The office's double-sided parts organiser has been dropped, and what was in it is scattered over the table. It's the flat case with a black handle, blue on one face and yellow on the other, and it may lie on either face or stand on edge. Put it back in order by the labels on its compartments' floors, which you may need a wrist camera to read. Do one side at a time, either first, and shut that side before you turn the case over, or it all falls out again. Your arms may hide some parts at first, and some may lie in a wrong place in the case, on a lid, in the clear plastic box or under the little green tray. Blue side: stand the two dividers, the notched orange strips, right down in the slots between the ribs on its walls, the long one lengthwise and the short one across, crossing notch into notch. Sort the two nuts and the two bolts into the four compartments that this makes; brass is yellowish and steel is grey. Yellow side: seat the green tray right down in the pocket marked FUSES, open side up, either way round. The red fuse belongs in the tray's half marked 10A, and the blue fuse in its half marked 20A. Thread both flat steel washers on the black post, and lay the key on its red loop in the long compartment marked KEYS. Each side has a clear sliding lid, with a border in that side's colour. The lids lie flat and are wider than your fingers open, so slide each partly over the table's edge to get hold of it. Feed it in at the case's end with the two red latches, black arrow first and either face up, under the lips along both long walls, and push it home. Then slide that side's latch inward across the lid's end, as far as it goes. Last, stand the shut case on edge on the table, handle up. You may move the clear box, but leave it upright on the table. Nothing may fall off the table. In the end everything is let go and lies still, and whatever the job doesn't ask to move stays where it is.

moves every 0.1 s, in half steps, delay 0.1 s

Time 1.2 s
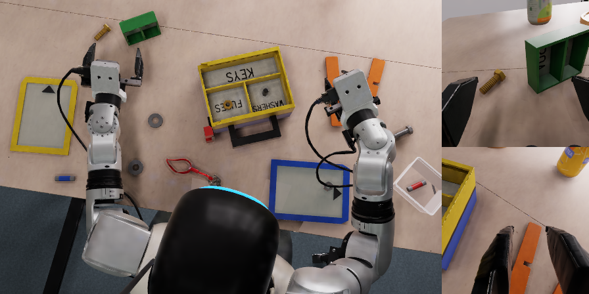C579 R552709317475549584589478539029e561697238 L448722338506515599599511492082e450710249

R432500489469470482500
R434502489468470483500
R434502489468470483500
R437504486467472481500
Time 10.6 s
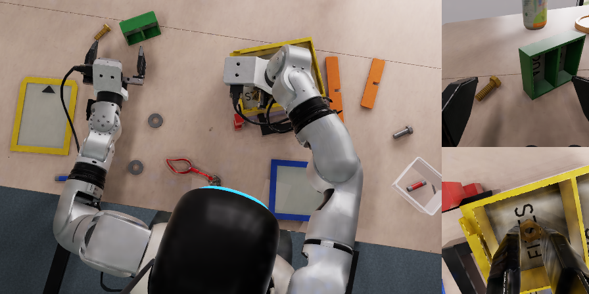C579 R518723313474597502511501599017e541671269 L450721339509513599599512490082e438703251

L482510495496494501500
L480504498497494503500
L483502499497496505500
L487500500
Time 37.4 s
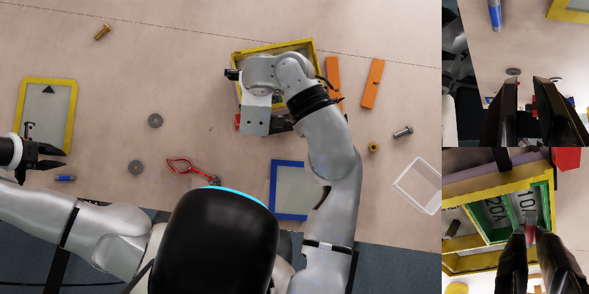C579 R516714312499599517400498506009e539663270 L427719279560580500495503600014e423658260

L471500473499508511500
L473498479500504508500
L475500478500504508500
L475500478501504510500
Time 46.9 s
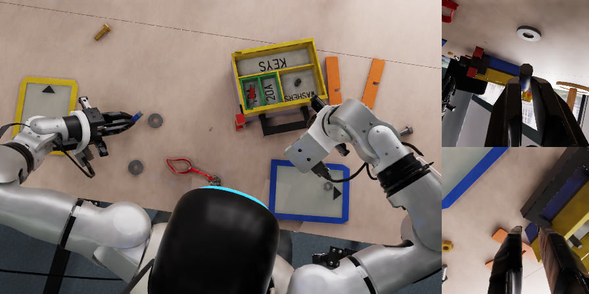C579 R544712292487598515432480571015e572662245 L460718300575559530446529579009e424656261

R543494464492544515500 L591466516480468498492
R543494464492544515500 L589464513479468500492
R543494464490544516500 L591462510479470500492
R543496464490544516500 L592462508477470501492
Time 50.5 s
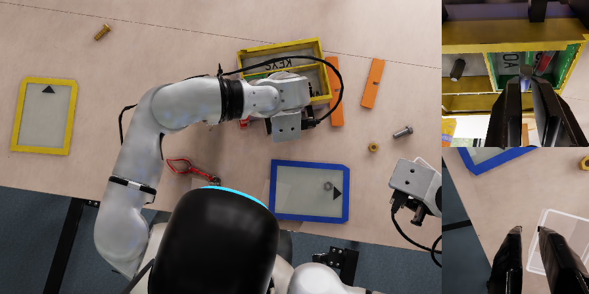C579 R582712261476596511546501589015e575653217 L524714313494595531401498485009e483662289

L495496504
L497496503
L497498503
hold
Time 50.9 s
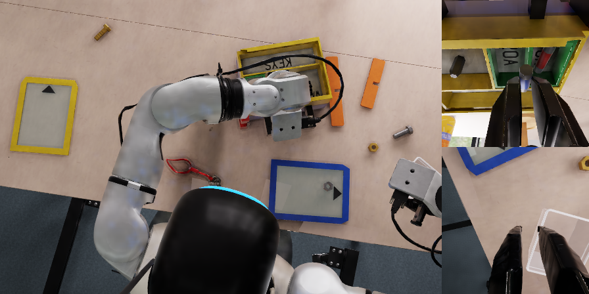C579 R582712261476596511546501589015e575653217 L524714313493595532401498484009e483662289

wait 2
L512504507
L522508510
L519508509
L510506505
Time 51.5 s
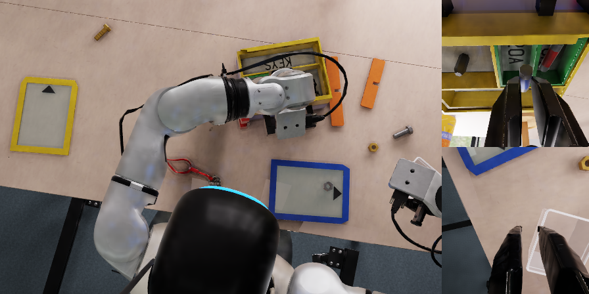C579 R582712261476596511546501589015e575653217 L526714314492594532402498483009e485662288

L501504502
L501514498
L501522496
L501526496
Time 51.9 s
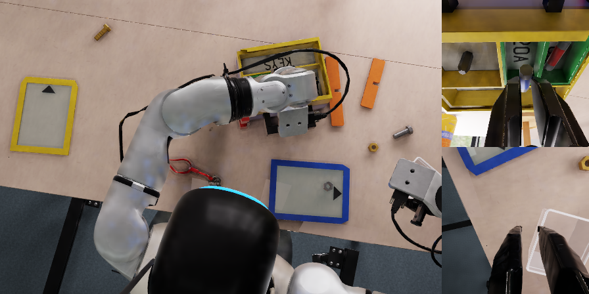C579 R582712261476596511546501589015e575653217 L526715315493595532402499482009e486663287

L499520498
L500518500
L498520501
L498522501
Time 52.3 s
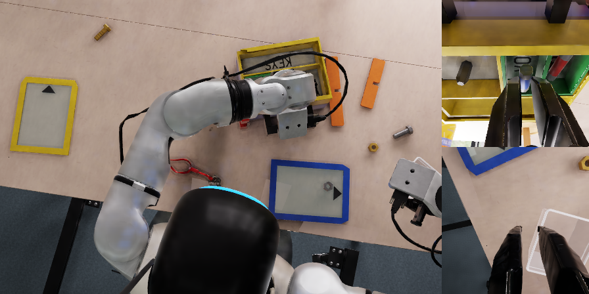C579 R582712261476596511546501589015e575653217 L527717315493595531402499482009e486664287

L500524500
L500516500
L500510500e504496499
L498506501
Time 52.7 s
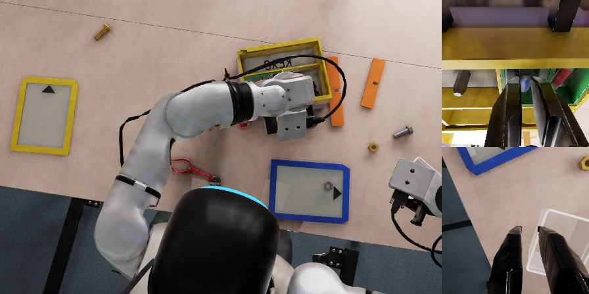C579 R582712261476596511546501589015e575653217 L527720315493595532402499483009e487666287

L498506499
L499506496
L499504498
L499504498
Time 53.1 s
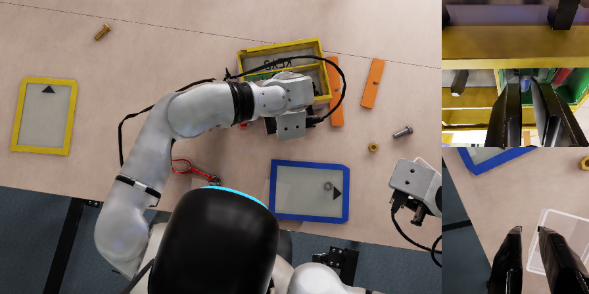C579 R582712261476596511546501589015e575653217 L526720315493595532402498483009e487665287

hold
hold
L499502498500502500514
L499502498500500500507
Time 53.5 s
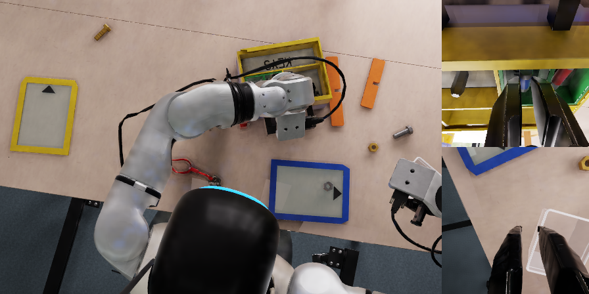C579 R582712261476596511546501589015e575653217 L526720315493594532401498483010e487665287

hold
hold
hold
hold
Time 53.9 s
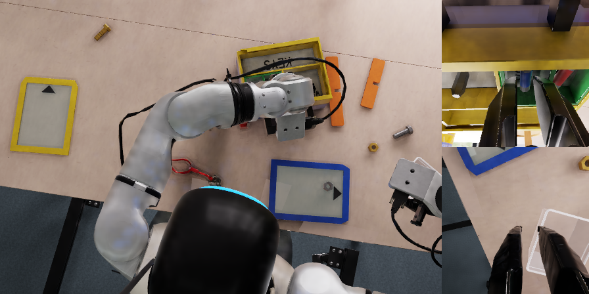C579 R582712261476596511546501589015e575653217 L526720315493594532401498483014e487664287

L500474500
L500444500
L484430496493492492500
L469434493487486485500
L450462486481476479500
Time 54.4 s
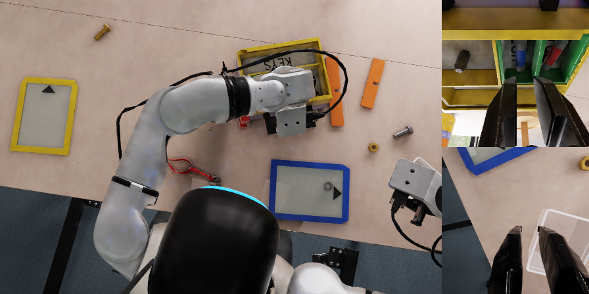C579 R582712261476596511546501589015e575653217 L524713315493595530402500480014e483661288

L449482478480474475500
L445496477479470471500
L445500477479470471500
L448500480477470472500e415498496
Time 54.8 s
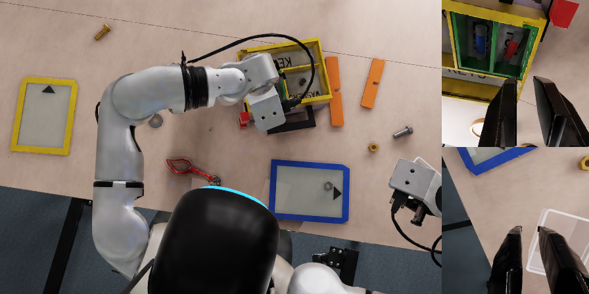C579 R582712261476596511546501589015e575653217 L512711313501598518408508461014e468659291

L448500480477472472500e419498489
L448504480475472472500
L446508479475472472500
L451504482475472472500
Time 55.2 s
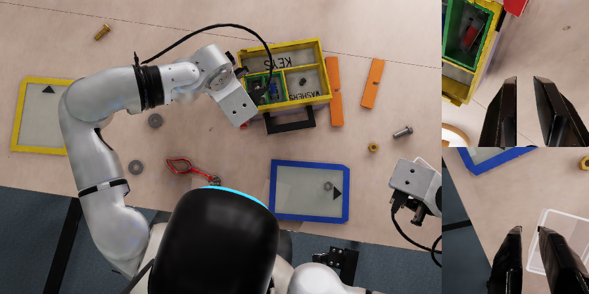C579 R582712261476596511546501589015e575653217 L500713311513599504420513441014e453659289

L449502484475472472500
L452502485475472472500
L450502486477472472500
L450502488477472472500
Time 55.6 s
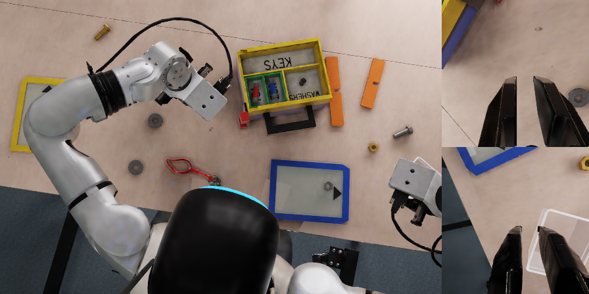C579 R582712261476596511546501589015e575653217 L488716307527596492436512424014e441661284

L448502488477470472500
L448500493479468473500
L446500493481468472500
L450498494484470474500
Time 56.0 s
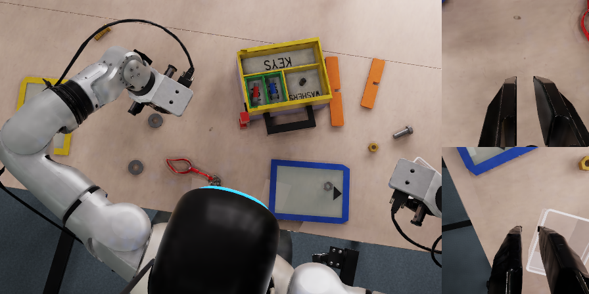C579 R582712261476596511546501589015e575653217 L477718305541590485454507412014e433661277

L457498496486474475500
L466498498488478481500
L479496500492486488500
L481496499495488489500
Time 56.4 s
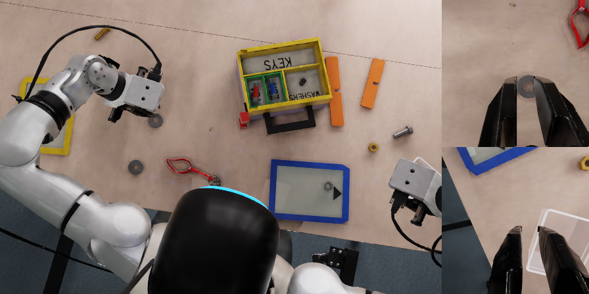C579 R582712261476596511546501589015e575653217 L470719303554583485469503405014e429661272

L480498498495488489500
L476500497493488492500
L481496499495490491500
L481498499496490493500
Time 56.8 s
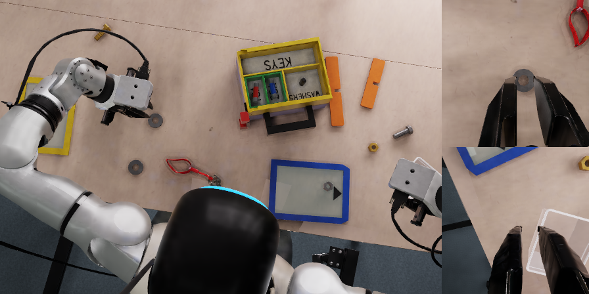C579 R582712261476596511546501589015e575653217 L467720303559580485475501403014e428662271

L481498499496490493500
L483498499496490493500
L485498498496492495500
L489496499499494496500
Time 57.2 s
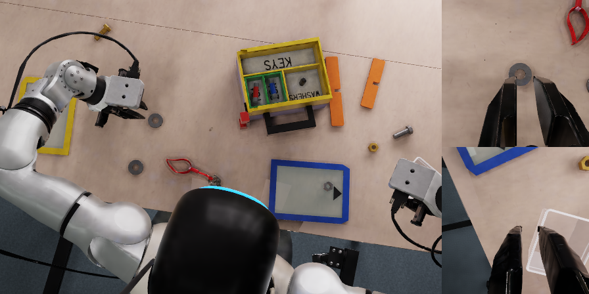C579 R582712261476596511546501589015e575653217 L464720303562577486480499402014e428662270

L494496502
L496496501
L496496501
hold
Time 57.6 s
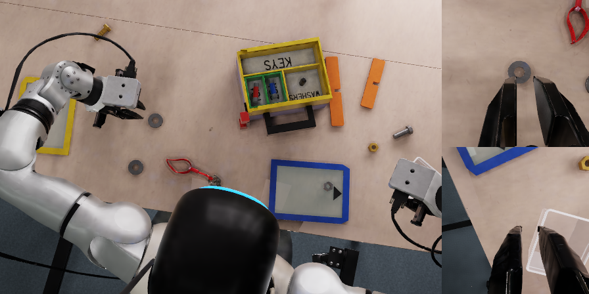C579 R582712261476596511546501589015e575653217 L463720303563577487481499402014e427662270

hold
hold
hold
hold
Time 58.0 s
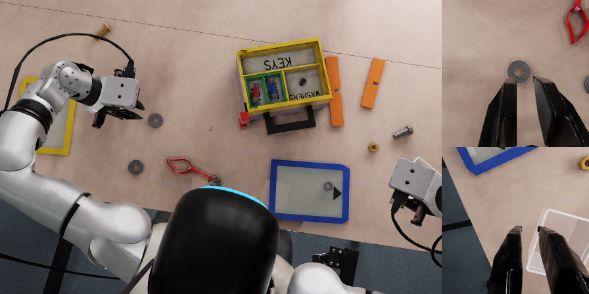C579 R582712261476596511546501589015e575653217 L463720303563576487482498402014e427662270

L507518502500500500532
L513536502500502500532
L513534502500502500520
L508534500
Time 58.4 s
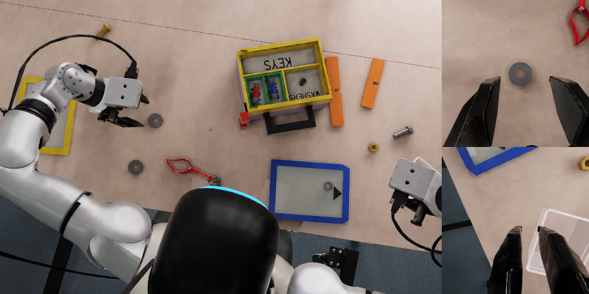C579 R582712261476596511546501589015e575653217 L465723303564576486481498402045e428664271

L506532498
L510534497
L506526498
L504522499
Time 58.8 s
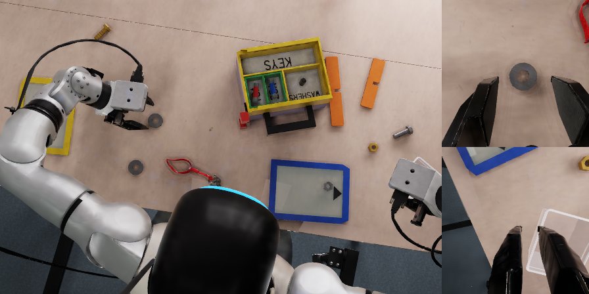C579 R582712261476596511546501589015e575653217 L466727303564576487482498402045e429666273

L503520497
L505522496
L505522494
L505522494
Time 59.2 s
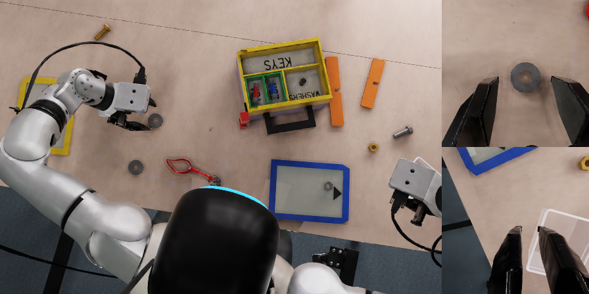C579 R582712261476596511546501589015e575653217 L467730303564576487482498402045e430668273

L503516495
L503510495
L501506496
L501506496
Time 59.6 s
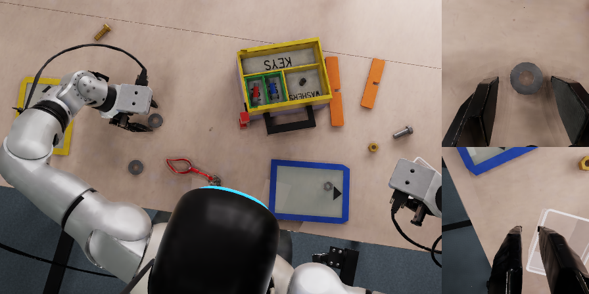C579 R582712261476596511546501589015e575653217 L467732303564576487482499402045e430669274

L501506496
L501506496
L501504498
hold
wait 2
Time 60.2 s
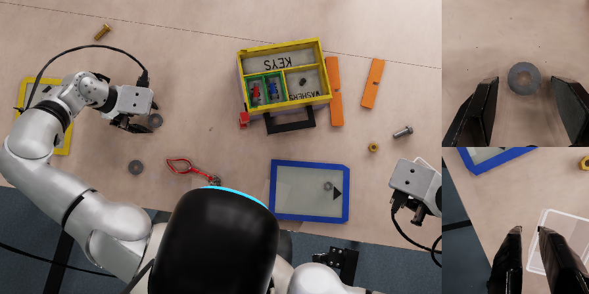C579 R582712261476596511546501589015e575653217 L467732302563576486481498402045e430670274

L500500500500500500460
L500500500500500500460
L500500500500500500468
L500500500500500500472
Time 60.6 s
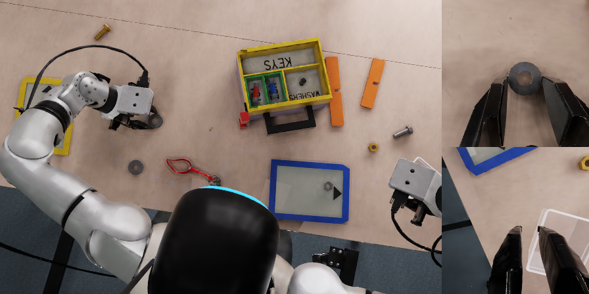C579 R582712261476596511546501589015e575653217 L467732302563576486481498402029e430669274

L500500500500500500472
L500500500500500500472
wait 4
L509474503
L518448505501500496490
L538442507499498490490
L557450510497494484490
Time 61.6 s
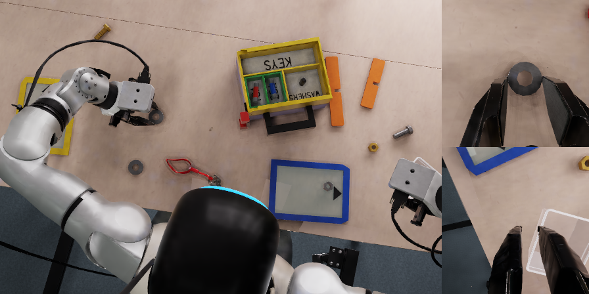C579 R582712261476596511546501589015e575653217 L468728304563576487481499402029e430667274

L573458513497494482490
L577462514497494482490
L578464516499492484490
L579464518500492485490
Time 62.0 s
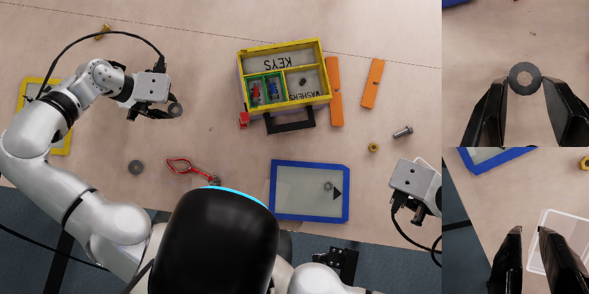C579 R582712261476596511546501589015e575653217 L480721306570571488484499401029e431666275

L579464518501490489490
L579464518502490493490
L576466517501490498490
L578466516502490499490
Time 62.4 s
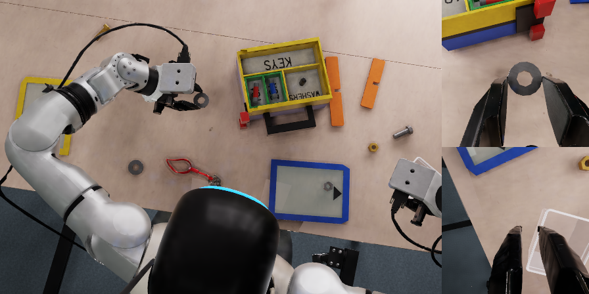C579 R582712261476596511546501589015e575653217 L492716309573568493489501401029e435666279

L576468517503488503490
L574468517504486505490
L576470517504484507490
L576474517502482508490
